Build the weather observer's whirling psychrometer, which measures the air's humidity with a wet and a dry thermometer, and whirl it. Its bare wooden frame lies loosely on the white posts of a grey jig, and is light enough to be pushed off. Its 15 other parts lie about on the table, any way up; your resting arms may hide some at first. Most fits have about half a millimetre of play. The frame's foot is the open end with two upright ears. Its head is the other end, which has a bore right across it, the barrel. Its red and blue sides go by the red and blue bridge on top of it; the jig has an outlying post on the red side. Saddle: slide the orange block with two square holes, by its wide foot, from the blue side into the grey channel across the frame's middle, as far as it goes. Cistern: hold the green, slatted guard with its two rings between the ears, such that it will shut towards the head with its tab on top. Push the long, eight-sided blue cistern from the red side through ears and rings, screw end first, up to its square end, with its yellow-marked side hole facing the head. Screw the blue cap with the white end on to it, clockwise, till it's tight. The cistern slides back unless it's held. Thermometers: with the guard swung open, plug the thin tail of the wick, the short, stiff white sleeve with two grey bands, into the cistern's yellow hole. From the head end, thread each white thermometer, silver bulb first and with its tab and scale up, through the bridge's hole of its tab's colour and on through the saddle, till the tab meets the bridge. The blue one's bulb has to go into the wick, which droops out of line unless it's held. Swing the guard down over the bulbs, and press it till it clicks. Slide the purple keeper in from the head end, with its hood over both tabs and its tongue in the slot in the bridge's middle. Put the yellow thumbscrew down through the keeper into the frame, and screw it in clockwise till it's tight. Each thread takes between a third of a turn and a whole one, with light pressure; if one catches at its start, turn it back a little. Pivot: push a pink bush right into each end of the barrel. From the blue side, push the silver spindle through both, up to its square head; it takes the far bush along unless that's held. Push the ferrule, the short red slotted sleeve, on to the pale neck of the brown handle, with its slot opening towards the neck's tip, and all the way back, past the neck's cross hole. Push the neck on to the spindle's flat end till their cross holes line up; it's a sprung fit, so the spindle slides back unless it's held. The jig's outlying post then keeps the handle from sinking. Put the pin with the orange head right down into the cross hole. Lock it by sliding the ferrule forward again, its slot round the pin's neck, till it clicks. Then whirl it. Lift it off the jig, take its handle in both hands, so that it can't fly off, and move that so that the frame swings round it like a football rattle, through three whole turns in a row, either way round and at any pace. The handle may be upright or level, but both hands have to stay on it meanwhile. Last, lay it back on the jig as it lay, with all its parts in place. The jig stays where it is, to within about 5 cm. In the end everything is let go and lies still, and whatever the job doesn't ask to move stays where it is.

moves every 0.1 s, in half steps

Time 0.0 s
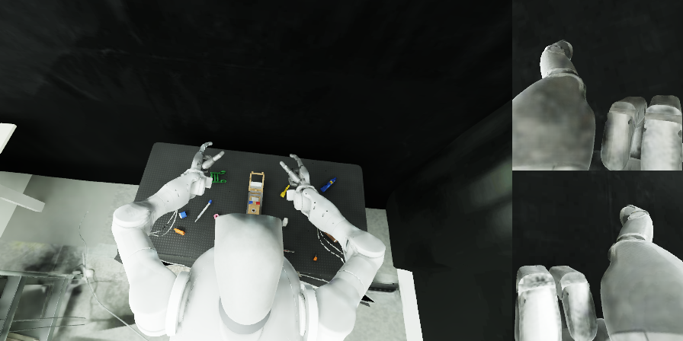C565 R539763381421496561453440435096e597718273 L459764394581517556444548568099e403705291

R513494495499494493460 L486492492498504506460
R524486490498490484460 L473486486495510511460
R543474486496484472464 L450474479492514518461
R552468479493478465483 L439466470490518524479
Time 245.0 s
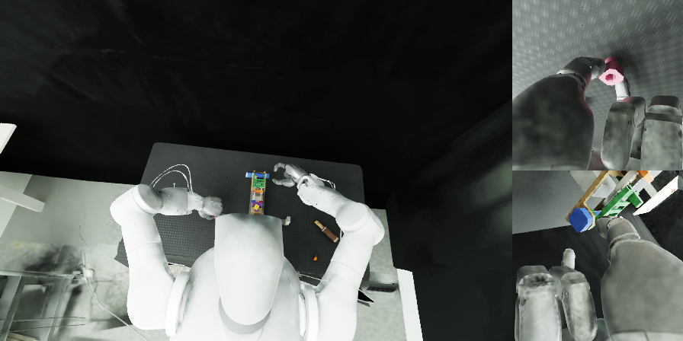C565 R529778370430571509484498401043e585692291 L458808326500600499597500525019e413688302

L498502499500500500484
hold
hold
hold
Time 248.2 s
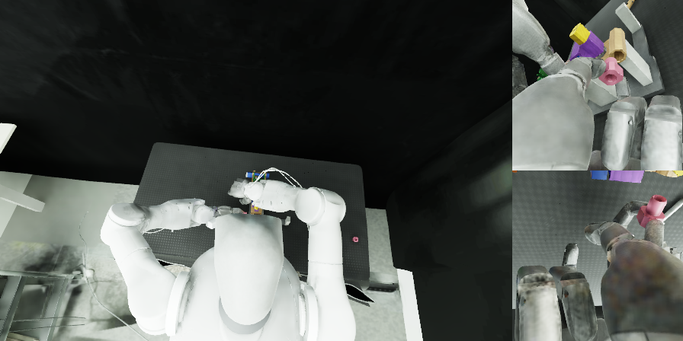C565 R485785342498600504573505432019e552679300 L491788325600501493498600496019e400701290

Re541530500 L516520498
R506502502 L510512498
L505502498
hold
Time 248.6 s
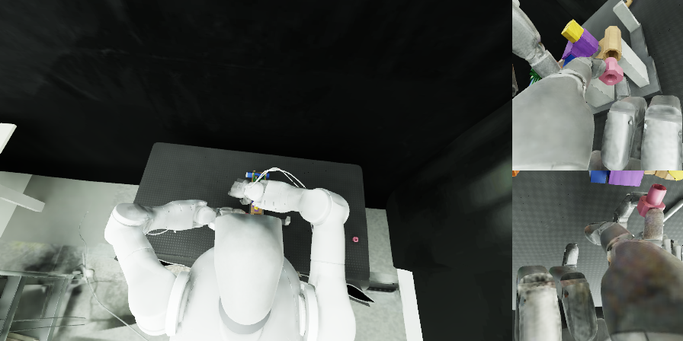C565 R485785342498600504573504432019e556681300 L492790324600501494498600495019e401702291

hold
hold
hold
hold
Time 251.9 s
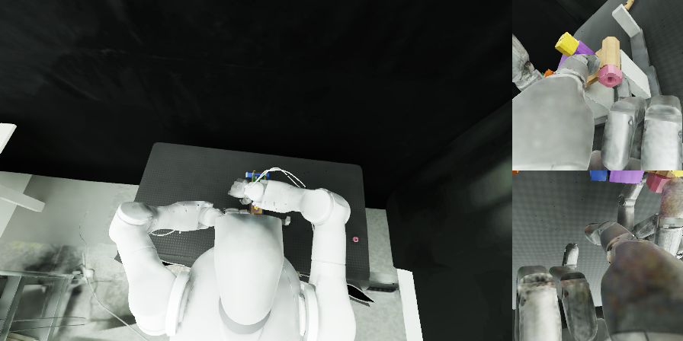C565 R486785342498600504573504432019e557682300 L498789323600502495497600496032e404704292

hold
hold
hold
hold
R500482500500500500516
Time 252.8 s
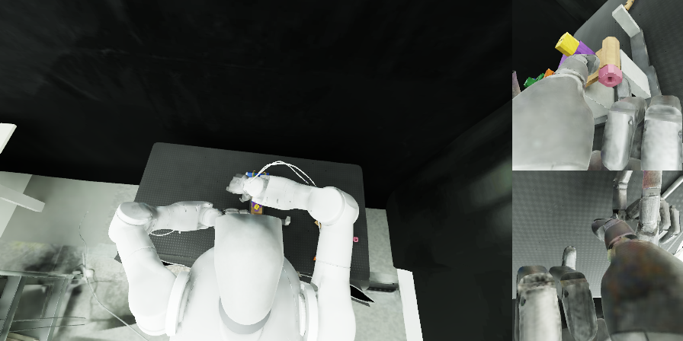C565 R485770342498600504573504432034e561674298 L498789323600503495497600496033e404703292

R504394502
R501416503
R501444503
R500474500
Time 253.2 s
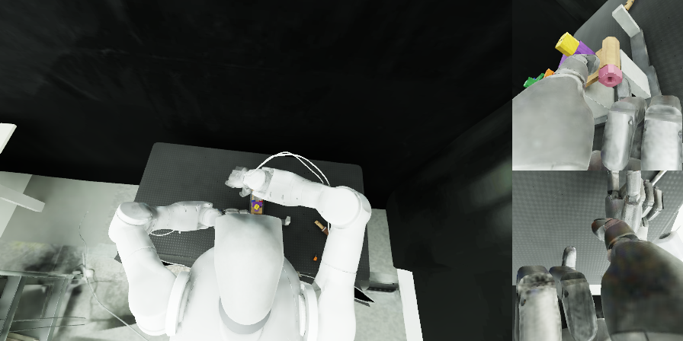C565 R486755343498600504573504432034e566665296 L498789323600503495497600496033e404703292

R500492500
hold
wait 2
R507502503e503498499
R535508515498506499500e512496497
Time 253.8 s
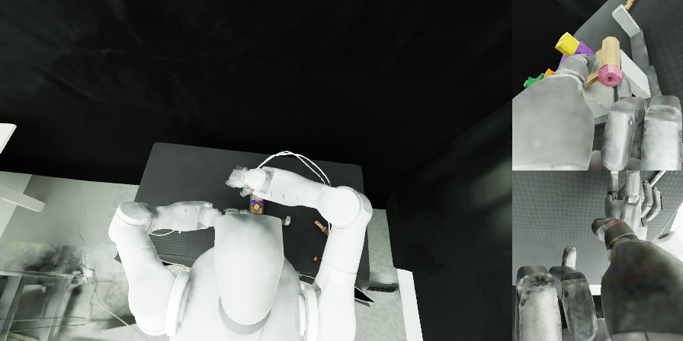C565 R486755343498600504573504432034e566664295 L498789323600503495497600496033e404703292

R573512529496512498500e528494490
R607516539496518500500e541492485
R640520544495524502500e552490479
R667520540493528501500e562490472
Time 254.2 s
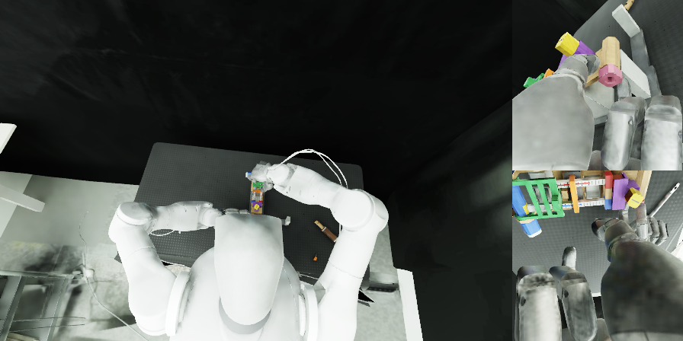C565 R513760351499600500562501421034e576663291 L498789323600503495497600496033e404703292

R691520531492530503500e569490466
R708520516495534507500e573492457
R720520498496536509500e576494449
R723520477496538509500e575500445
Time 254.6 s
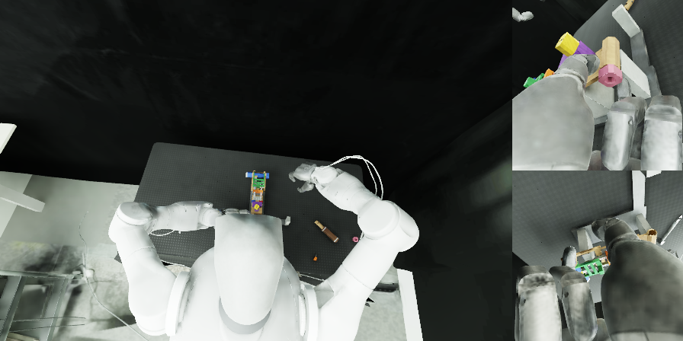C565 R558765352493600496540499408034e591662282 L498789323600503495497600496033e404703292

R718522451496538509500e574504438
R706526429497536512500e569508434
R690530409499536513500e565514434
R668532395500534511500e557516431
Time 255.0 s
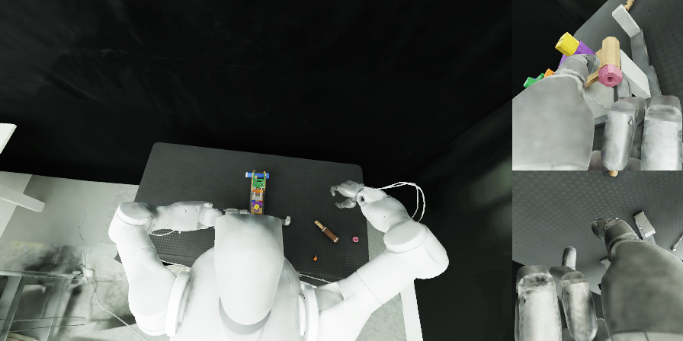C565 R597770338485599496517499401034e604663270 L498789323600503495497600496033e404703292

R644534385500530511500e552520433
R616536384500526511500e544522438
R591536387500522511500e535524443
R569532399501518509500e527522451
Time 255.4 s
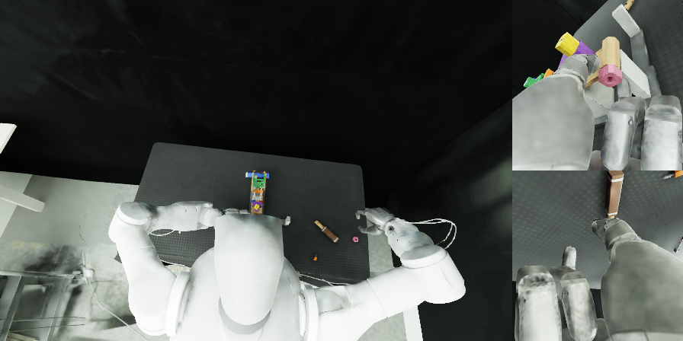C565 R624778311476597500496499400034e614668256 L498789323600503495497600496033e404703292

R549528414500516506500e521518461
R531520437498512504500e514512471
R515510465e507508483
R505504489e502504494
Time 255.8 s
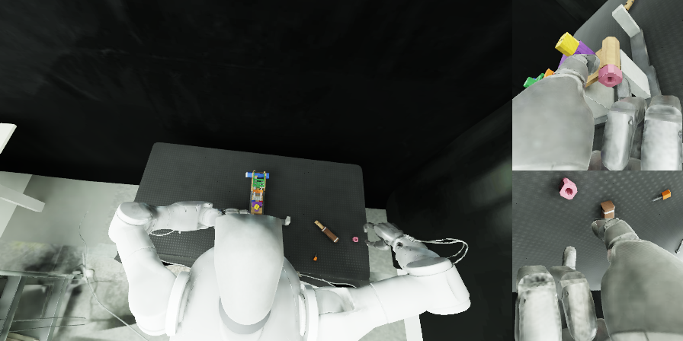C565 R630782299474597501489498401034e617671251 L498789323600503495497600496033e404703292

hold
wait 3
R500516500
R500534500502500501500
R501548498e517552470
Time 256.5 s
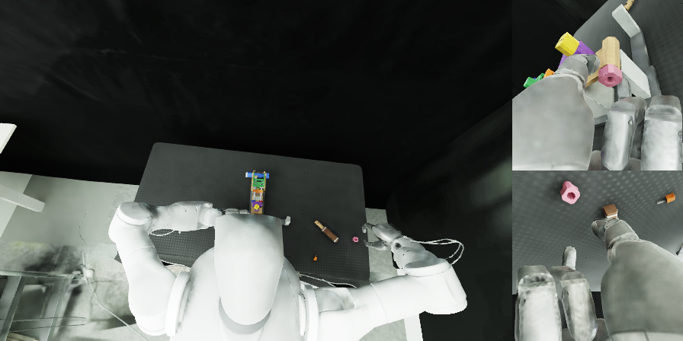C565 R630787300474597502489499401034e618675250 L498789323600503495497600496033e404703292

R502552496e516556468
R502530494
R500510494
hold
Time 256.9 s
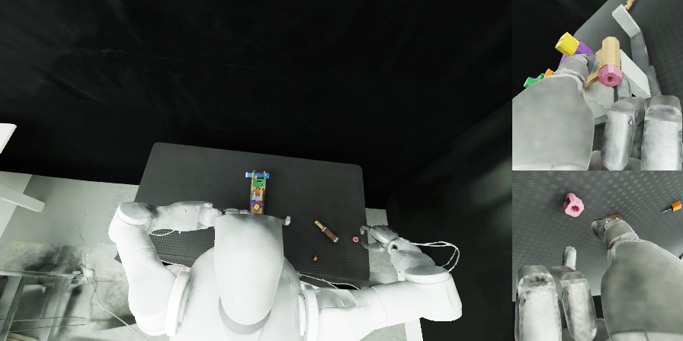C565 R630792299474596502489499401034e620681246 L498789323600503495497600496033e403703292

hold
L478496501
L457492504
L448488504
L449482502
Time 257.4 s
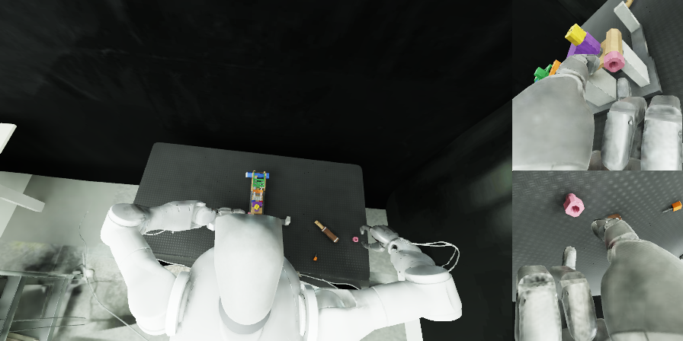C565 R630792299474597502489499401034e620681246 L490787324600503495497600496033e399701290

L471488503
L493496501
hold
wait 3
R499522502500498500500
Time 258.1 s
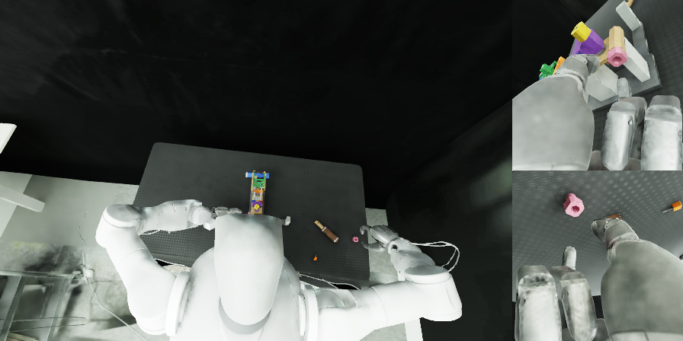C565 R630793300474597502489499401034e619682247 L487786324600503495497600496033e397699288

R497546503500494500500
R496554494
R496552494497496501500e495548511
R495540496e496538505
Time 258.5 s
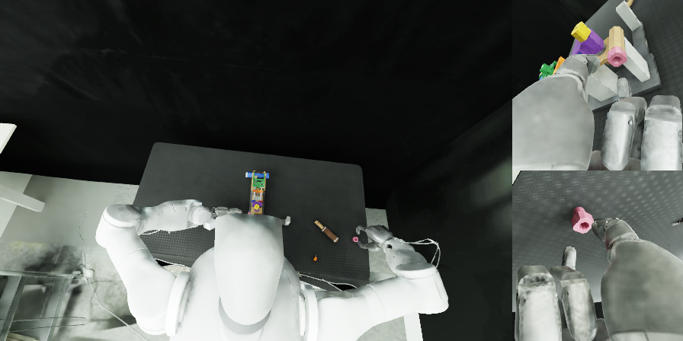C565 R630802300474597501493499400034e619691250 L487786324600503495497600496033e397699288

R495534491
R494522498
R496516498
R498512499
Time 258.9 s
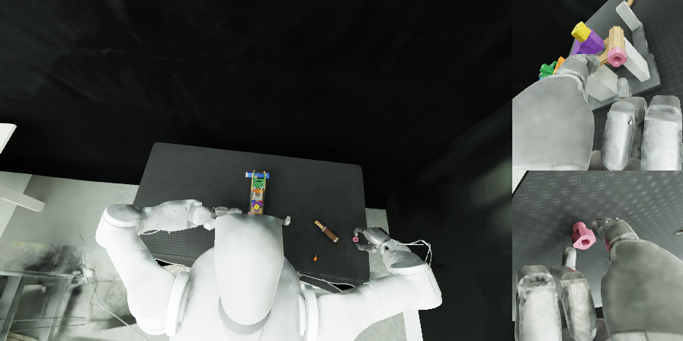C565 R629807300474597500493498400034e618695251 L487786324600503495497600496033e397699288

R498512499e502514490
R497506501e504508486
R502502496
hold
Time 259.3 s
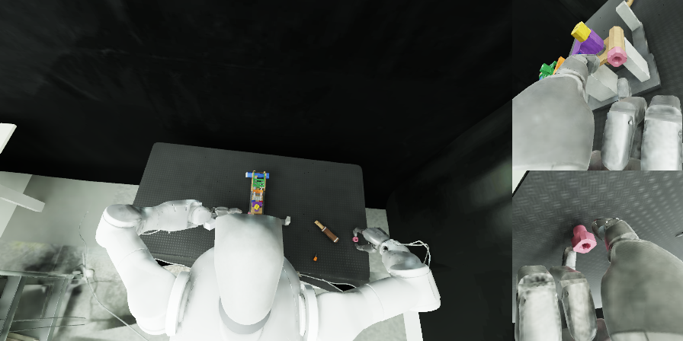C565 R629808300474596500493498400034e618696250 L487786324600503495497600496033e397699288

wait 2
R498500499502500501491
R496502500502500501491
R496502500500500500492
hold
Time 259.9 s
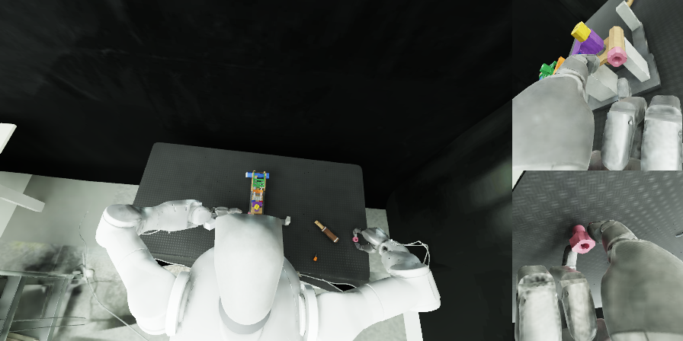C565 R628808300474596500493498400025e618696250 L487786324600503495497600496033e397699288

R499500502501500498476
R497500501500500500478e503502488
R499500502500500500483e502502490
R502502496500502500483
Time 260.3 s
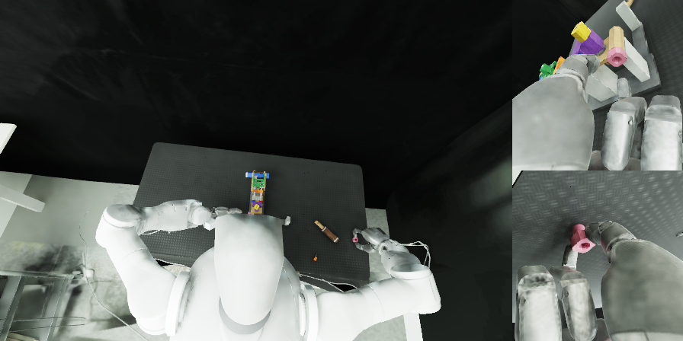C565 R628808300474596500493498400020e618696249 L487786324600503495497600496033e397699288

R499500502500500500483
hold
hold
hold
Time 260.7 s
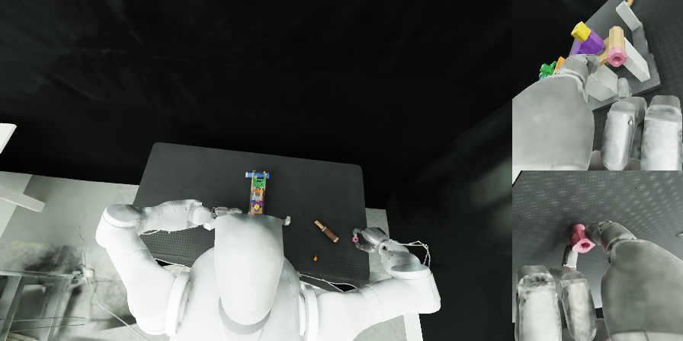C565 R628808300474597500493499400020e618696249 L487786324600503495497600496033e397699288

hold
hold
R500480500
R500460500
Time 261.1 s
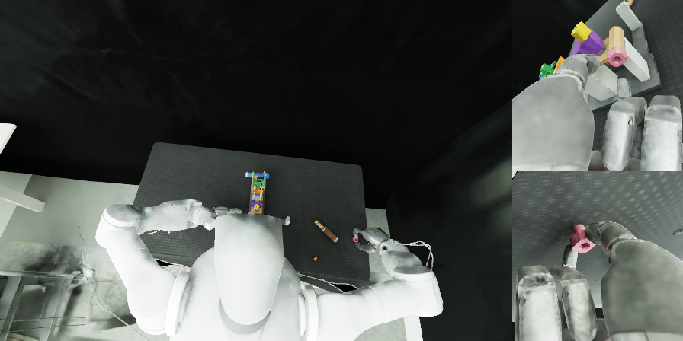C565 R628806299474597500493498400020e619695246 L487786324600503495497600496033e397699288

R503450503
R503450503
R502470505
R500490504
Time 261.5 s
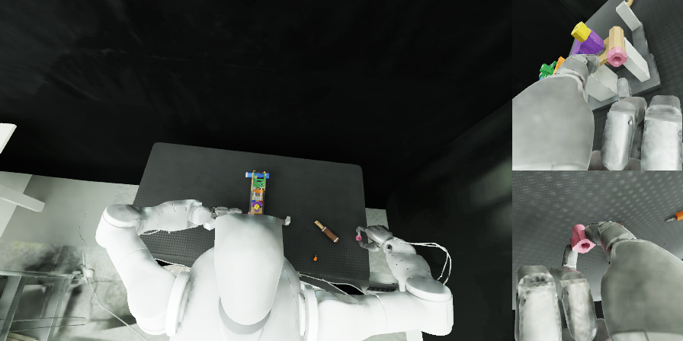C565 R628798300474597500493498400020e621690238 L487786324600503495497600496033e397699288

hold
hold
hold
R499500502502502501490e500500500
R495496511503504503490e499500502
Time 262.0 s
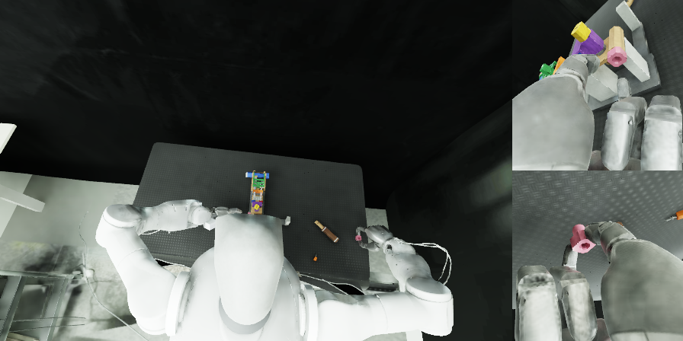C565 R628798300473596501492499400019e621690238 L487786324600503495497600496033e397699288

R488492523504508506490e500498504
R482488532505512509490e500498506
R478484541506516511490e499496508
R475478550507520514490e498496510
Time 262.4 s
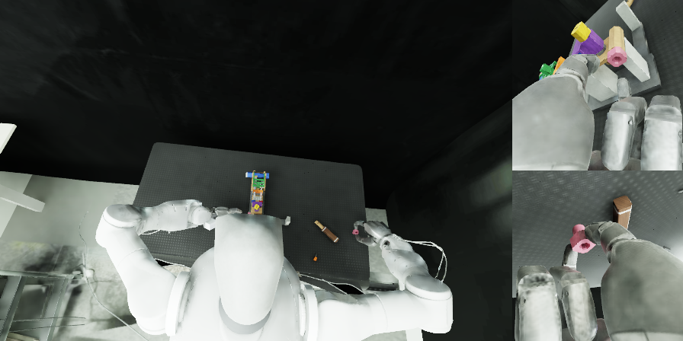C565 R625796306468595507484502401019e621690239 L487786324600503495497600496033e397699288

R470476555506522516490e500494511
R466472560507526518490e498494514
R463470562506528522490e497494516
R460468563504528526490e497494516
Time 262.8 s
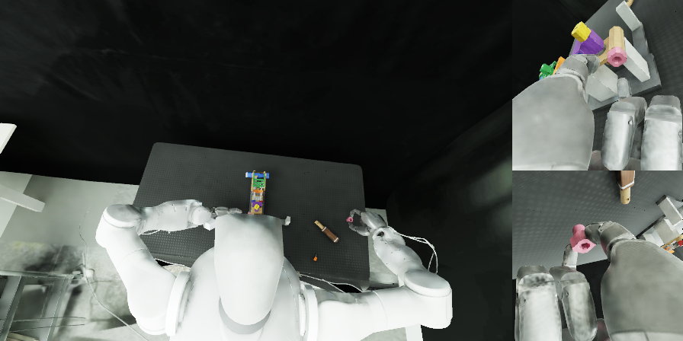C565 R616789321456587520462502407019e621689243 L487786324600503495497600496033e397699288

R457468560501530529490e497494518
R454468557498532530490e497492518
R450468557498532532490e496490520
R446470551494532534490e495492522
